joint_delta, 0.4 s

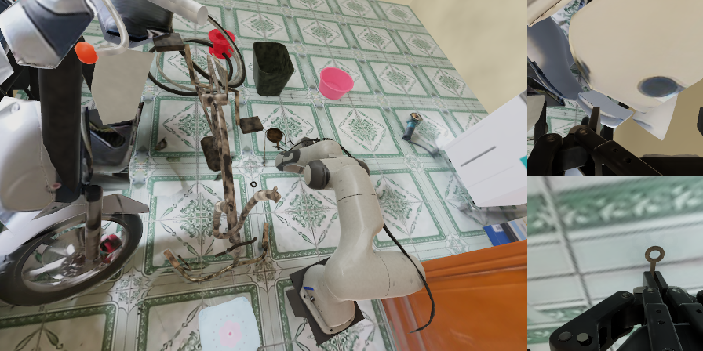R joints -18 86 -3 -70 10 171 -5, 660 -646 26, 24 -9 -97, 39 92 1, 4. L joints 0 -34 38 -115 3 108 38, 357 734 829, 46 -1 -89, 3 100 0, 87. Camera 81 -3 1218, 39 -34 -86, -37 -91 19

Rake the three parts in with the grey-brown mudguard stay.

R481389527239496642467496
